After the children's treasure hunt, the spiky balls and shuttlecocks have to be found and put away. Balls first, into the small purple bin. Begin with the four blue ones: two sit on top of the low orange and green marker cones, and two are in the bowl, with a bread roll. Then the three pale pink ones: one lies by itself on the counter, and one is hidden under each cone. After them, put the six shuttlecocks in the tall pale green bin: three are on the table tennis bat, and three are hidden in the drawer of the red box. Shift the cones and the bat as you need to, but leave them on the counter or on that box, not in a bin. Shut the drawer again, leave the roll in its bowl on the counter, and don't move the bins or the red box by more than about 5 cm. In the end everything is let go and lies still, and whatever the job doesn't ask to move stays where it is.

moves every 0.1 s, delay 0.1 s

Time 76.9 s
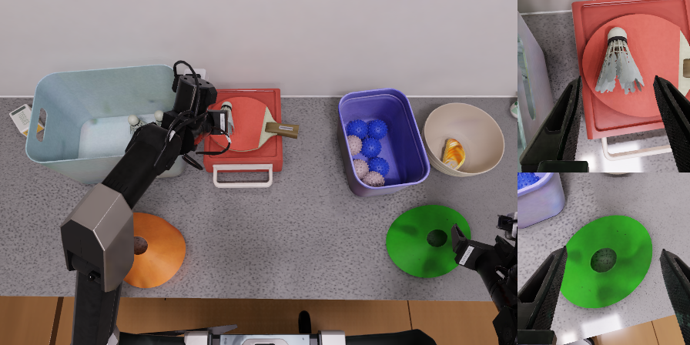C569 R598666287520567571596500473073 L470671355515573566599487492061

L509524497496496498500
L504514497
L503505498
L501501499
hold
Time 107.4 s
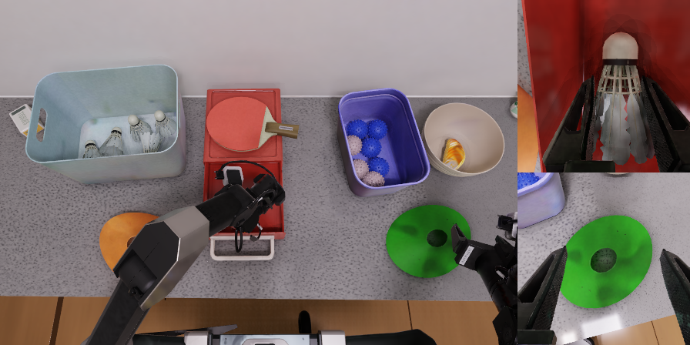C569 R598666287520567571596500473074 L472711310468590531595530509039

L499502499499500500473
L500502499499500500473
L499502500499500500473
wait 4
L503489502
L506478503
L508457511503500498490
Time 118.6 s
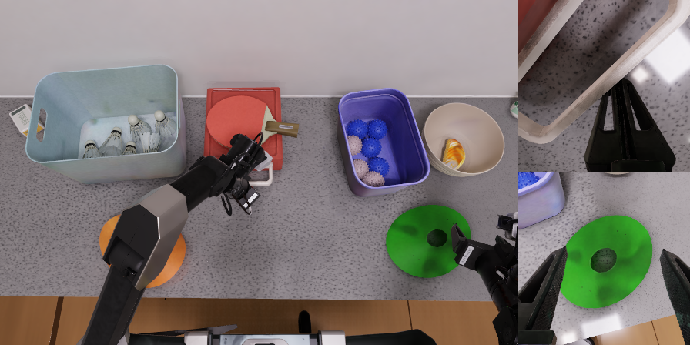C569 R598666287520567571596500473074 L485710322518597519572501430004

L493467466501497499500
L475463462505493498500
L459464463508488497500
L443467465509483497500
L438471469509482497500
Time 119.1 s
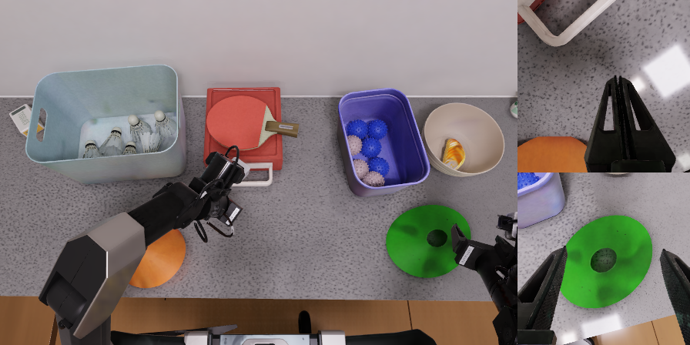C569 R598666287520567571596500473074 L473695310517593532582505443004

L436474470510482497540
L436475472510481497540
L436476473510480497540
L436477474511480497537
L436477474511480496525
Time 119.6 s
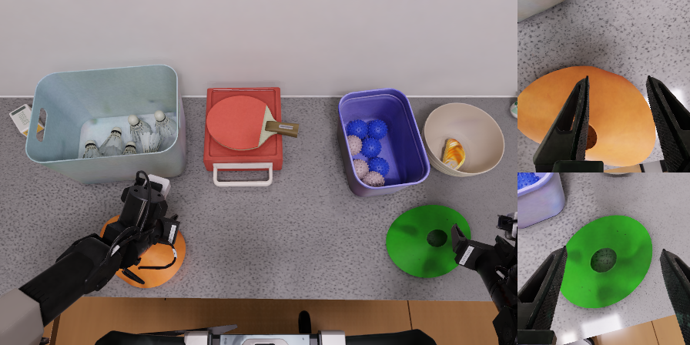C569 R598666287520567571596500473074 L441682300506584554597508477056

L436476474511480496510
L438477476511480496500
L440478477511481497500
L448482480509483497500
L455484482508485497500
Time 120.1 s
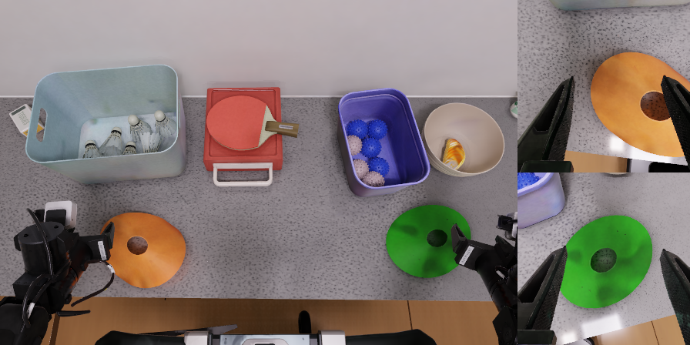C569 R598666287520567571596500473074 L409670291489572569599504512074

L468489486506489498500
L478494490503492499500
L492499494501497499500
L499501497
L503502498
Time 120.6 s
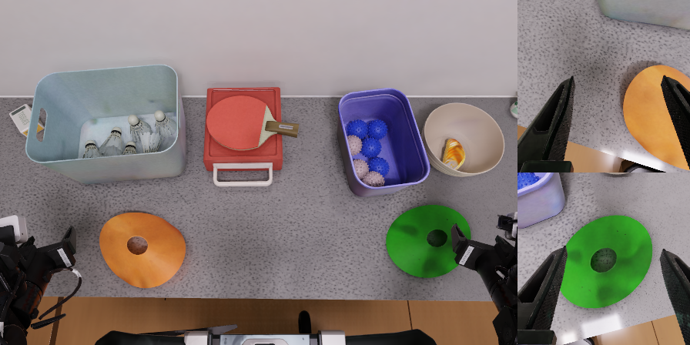C569 R598666287520567571596500473074 L396665286479566572596501528074

L504502498
L504502498
L505502499
L504502499
L502501499
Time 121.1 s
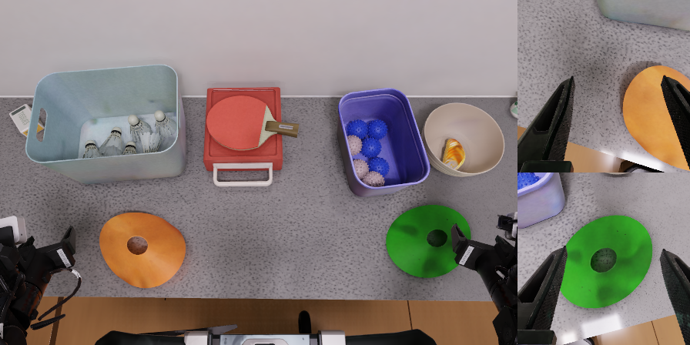C569 R598666287520567571596500473074 L396665286479566572596501527074

hold
hold
hold
hold
hold
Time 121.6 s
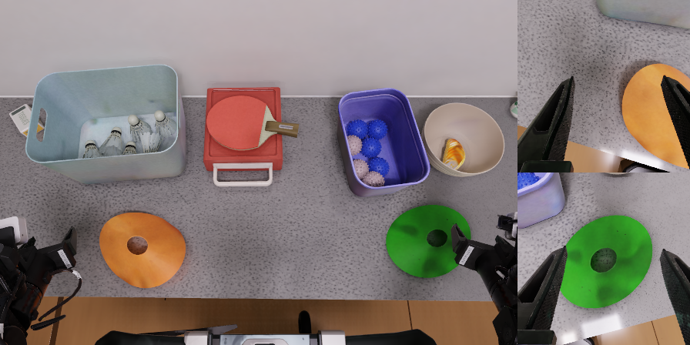C569 R598666287520567571596500473074 L397666286480566572596500527074

hold
hold
hold
hold
hold
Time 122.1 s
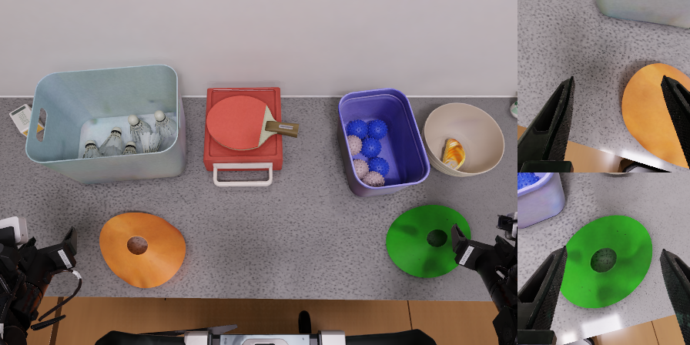C569 R598666287520567571596500473074 L397666286480567572596500527074

hold
hold
hold
hold
hold
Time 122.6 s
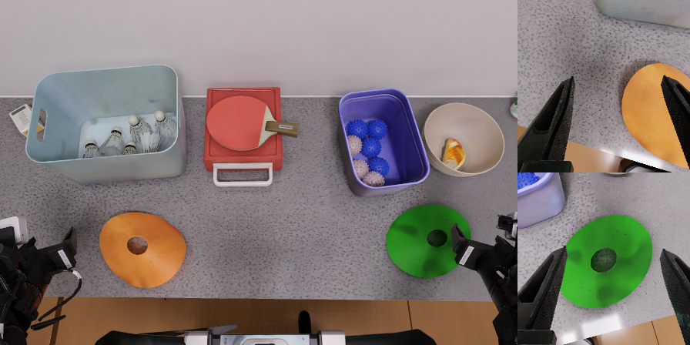C569 R598666287520567571596500473074 L397666286480567572596500527074

done
